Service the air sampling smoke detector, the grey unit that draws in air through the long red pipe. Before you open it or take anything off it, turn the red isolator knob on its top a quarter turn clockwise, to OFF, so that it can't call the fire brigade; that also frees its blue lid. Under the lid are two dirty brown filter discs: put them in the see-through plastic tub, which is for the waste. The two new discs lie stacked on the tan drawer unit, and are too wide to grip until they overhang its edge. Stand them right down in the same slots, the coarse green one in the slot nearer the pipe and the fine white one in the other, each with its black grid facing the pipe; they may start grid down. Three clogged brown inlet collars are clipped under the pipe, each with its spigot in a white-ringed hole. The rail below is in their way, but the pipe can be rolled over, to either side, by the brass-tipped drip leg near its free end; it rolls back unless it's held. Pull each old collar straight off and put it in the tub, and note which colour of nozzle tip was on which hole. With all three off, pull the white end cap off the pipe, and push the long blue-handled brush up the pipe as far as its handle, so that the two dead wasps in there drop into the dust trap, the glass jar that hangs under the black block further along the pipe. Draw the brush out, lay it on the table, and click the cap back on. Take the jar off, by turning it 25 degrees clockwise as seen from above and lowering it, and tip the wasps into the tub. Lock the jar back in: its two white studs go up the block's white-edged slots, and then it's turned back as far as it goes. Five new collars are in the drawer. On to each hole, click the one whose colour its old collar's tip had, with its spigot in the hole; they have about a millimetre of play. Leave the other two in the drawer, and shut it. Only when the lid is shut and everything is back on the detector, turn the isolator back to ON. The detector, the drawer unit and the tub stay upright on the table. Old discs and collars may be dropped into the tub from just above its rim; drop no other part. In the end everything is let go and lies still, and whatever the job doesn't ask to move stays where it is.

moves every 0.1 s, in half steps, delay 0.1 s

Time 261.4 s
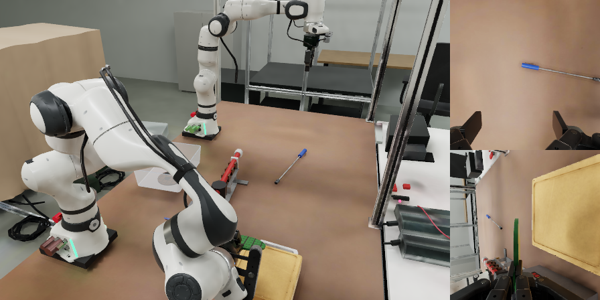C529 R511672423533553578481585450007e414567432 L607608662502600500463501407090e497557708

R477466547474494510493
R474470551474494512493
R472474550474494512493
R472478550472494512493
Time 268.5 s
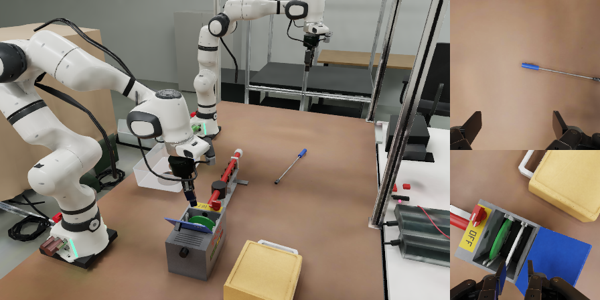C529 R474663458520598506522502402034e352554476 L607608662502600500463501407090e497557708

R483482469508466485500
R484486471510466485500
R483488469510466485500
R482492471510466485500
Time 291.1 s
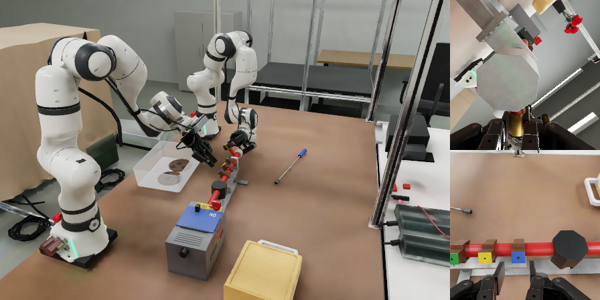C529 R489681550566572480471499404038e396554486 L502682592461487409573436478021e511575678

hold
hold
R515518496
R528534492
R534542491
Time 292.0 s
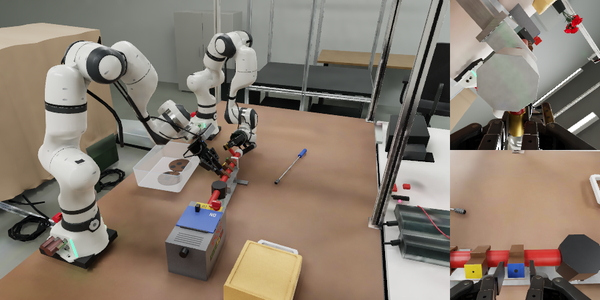C529 R496690548566572479471499404038e402558491 L502682592461487409573436478021e511575678

R506504499
R500498500502500498462
R498498500502500498462
R498498500500500500465
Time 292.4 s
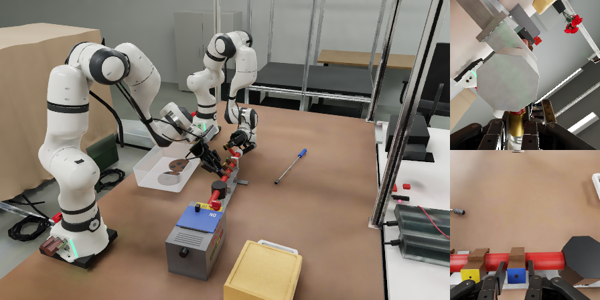C529 R498692547567572480471500404030e404559492 L502682592461487409573436478021e511575678

R498498498500500500475
R492488501500500500477
R483478503500500500477
R475470506500500500477
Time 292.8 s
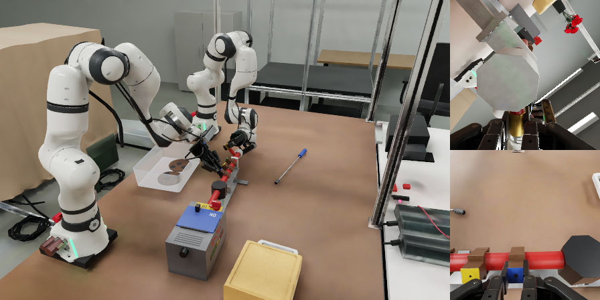C529 R497691548567572480471500404023e402558491 L502682592461487409573436478021e511575678

R472470508
R468466509
R465464507
R475474504
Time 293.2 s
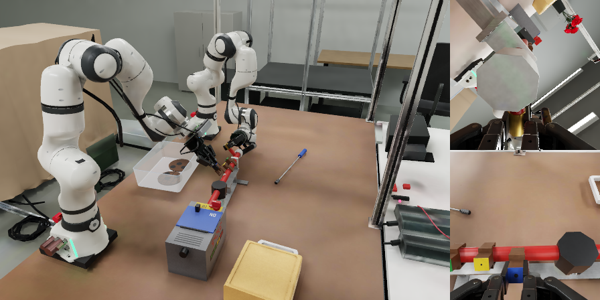C529 R492685550567572481471501404023e399556488 L502682592461487409573436478021e511575678

R490492498
R503508496
R502504500
hold
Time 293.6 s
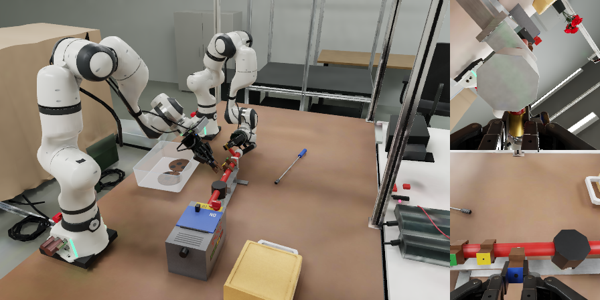C529 R489683550567572480471500404023e396555486 L502682592461487409573436478021e511575678

hold
hold
R483500520
R463502541
R451502553
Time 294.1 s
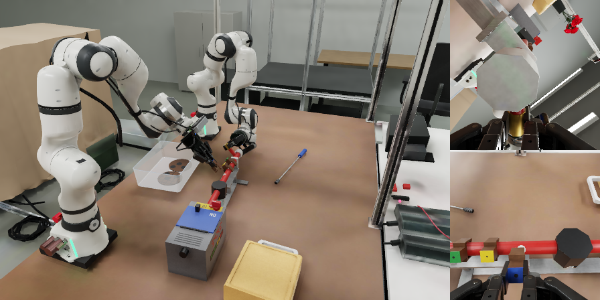C529 R487682552567572481472501404023e396555487 L502682592461487409573436478021e511575678

R456502550
R462502547
R460502547
R458504548
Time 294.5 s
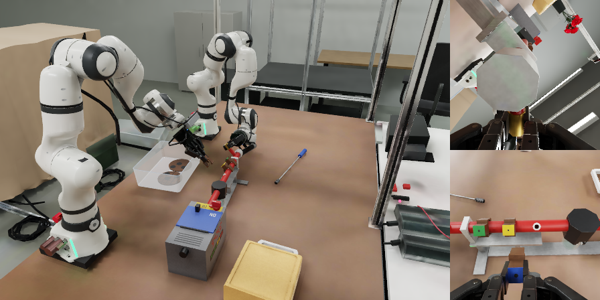C529 R477683565567572481472501404023e395556492 L502682592461487409573436478021e511575678

R458502548
R458502546
R458502546
R456506546
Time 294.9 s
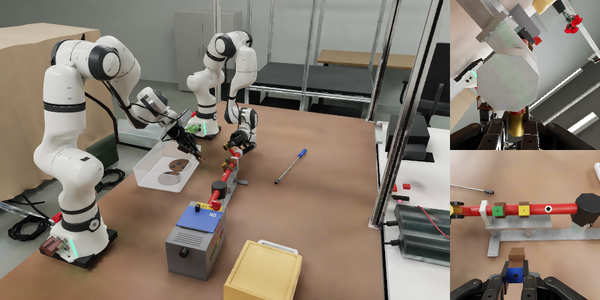C529 R469683574567572481472501404023e394558496 L502682592461487409573436478021e511575678

R455508544
R451512539
R450514535
R447518530
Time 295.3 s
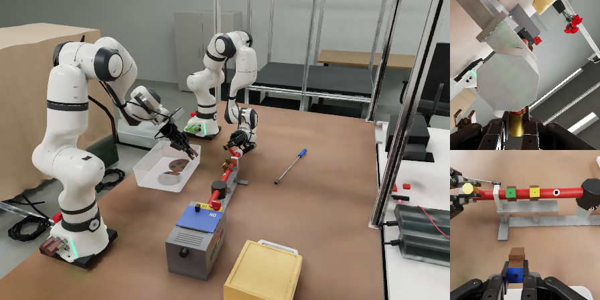C529 R457685584567572481472501404023e393560502 L502682592461487409573436478021e511575678

R445522526
R468514511
R474514508
R472514508
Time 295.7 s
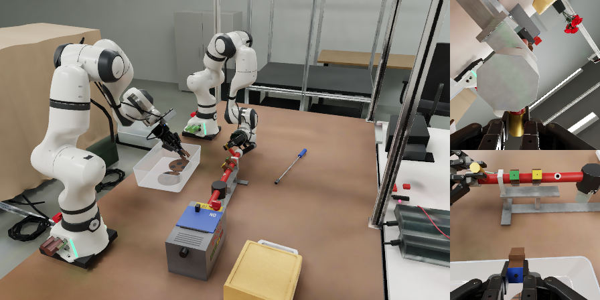C529 R449688587567572480472500404023e392562506 L502682592461487409573436478021e511575678

R462518512
R477510507
R487506504
R487508504
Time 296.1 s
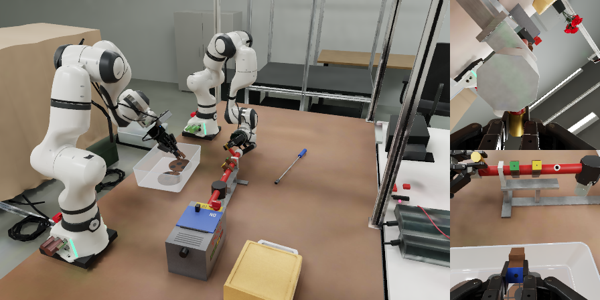C529 R444690589567572481472500404023e391563508 L502682592461487409573436478021e511575678

R481512505
R483508503
R488506502
R487506504
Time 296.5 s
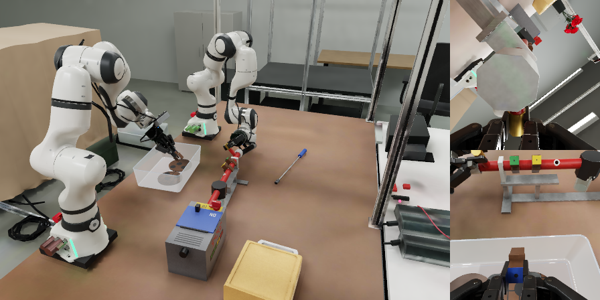C529 R441692590567572481472500404023e391564509 L502682592461487409573436478021e511575678

R485508504
R487508504
R494504501
hold
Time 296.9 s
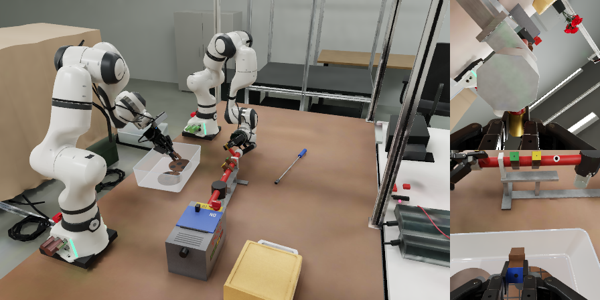C529 R438693591567572481472500404023e391565510 L502682592461487409573436478021e511575678

hold
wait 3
R500500500500500500515
R500498500500500500515
R524492488500500500515
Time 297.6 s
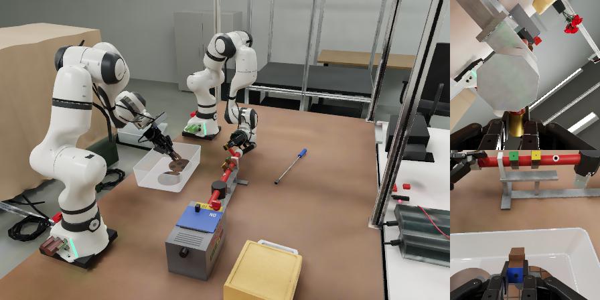C529 R438693591567572480471500404029e391564510 L502682592461487409573436478021e511575678

R548484475500500500509
R563480469
R557482470
R553484472
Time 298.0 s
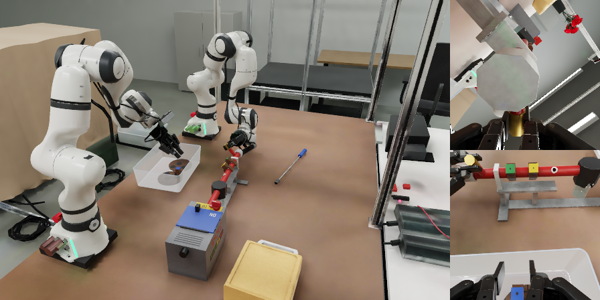C529 R448690586567572480470500404038e392562506 L502682592461487409573436478021e511575678

R555484472
R557484472
R555484472
R557486472
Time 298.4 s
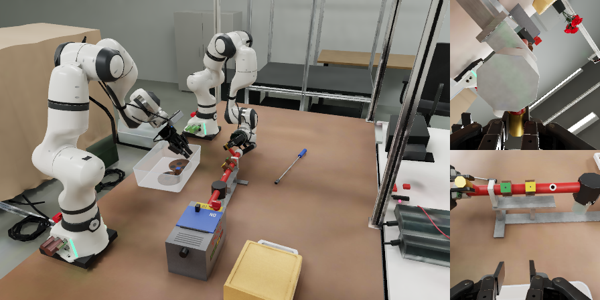C529 R461687579567572480470500404038e394560501 L502682592461487409573436478021e511575678

R557488470
R557492470
R557490472
R557492472
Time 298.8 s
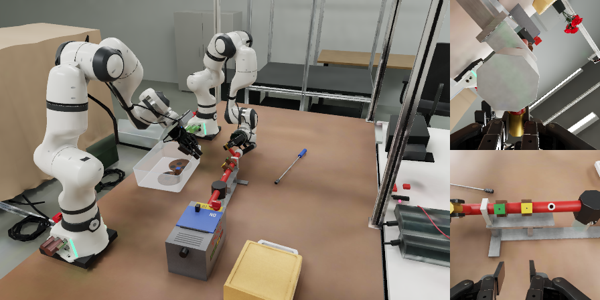C529 R474684573567572480471500404038e397559498 L502682592461487409573436478021e511575678

R557494470
R531498483
R526496486
R528494486
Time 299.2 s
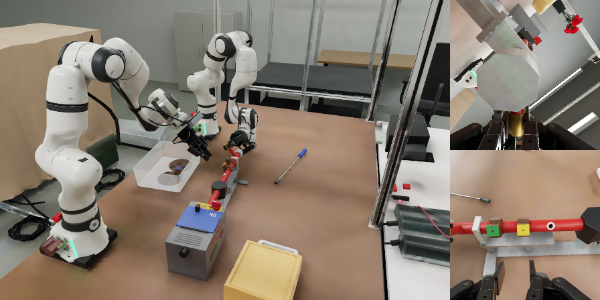C529 R482684569567572480471500404038e399559496 L502682592461487409573436478021e511575678

R540494480
R524498491
R513500494
R513498494
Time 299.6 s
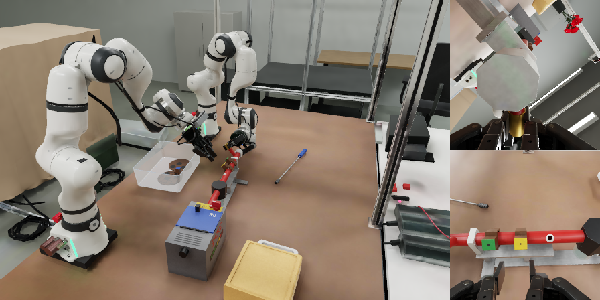C529 R488683566567572480471500404038e400559495 L502682592461487409573436478021e511575678

R520498491
R517498495
R513500496
R513500494
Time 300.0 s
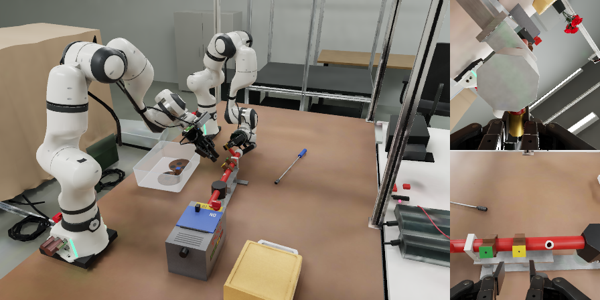C529 R491683564567572480471500404038e400559495 L502682592461487409573436478021e511575678

R515500494
R513500496
R506500499
hold
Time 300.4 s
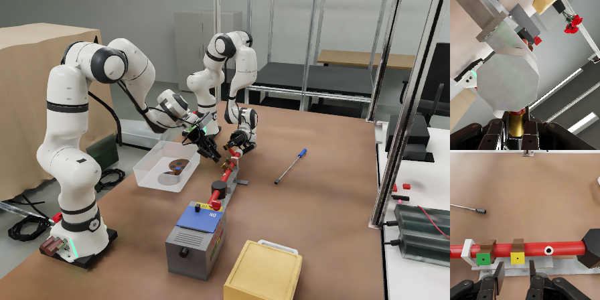C529 R493682563567572480471500404038e401559495 L502682592461487409573436478021e511575678

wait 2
R514516498
R528530492
R533536493
R529528496
